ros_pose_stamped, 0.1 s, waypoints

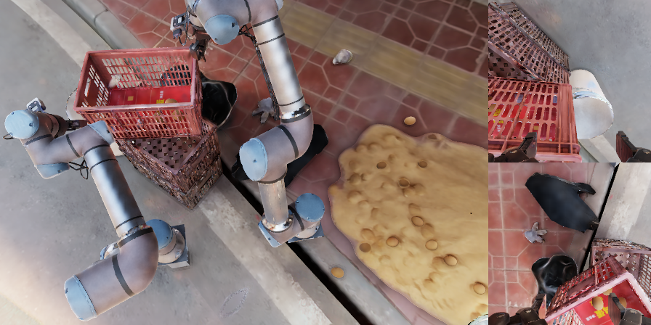R 482 -2 808, 19 -3 -98, -72 67 -16, 71. L 376 524 641, 52 1 -86, 1 100 1, 88. Camera -346 24 1650, 42 -8 -90, -18 -98 0
right_pose: {position: {x: 0.4816, y: -0.0023, z: 0.8083}, orientation: {x: -0.402, y: 0.910, z: -0.052, w: 0.080}}
right_gripper: {position: 0.0714}
left_pose: {position: {x: 0.3763, y: 0.5237, z: 0.6406}, orientation: {x: 0.007, y: 0.963, z: 0.005, w: 0.268}}
left_gripper: {position: 0.0876}

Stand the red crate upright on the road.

right_pose: {position: {x: 0.5536, y: -0.0371, z: 0.7269}, orientation: {x: -0.247, y: 0.968, z: -0.051, w: 0.007}}
right_gripper: {position: 0.0715}
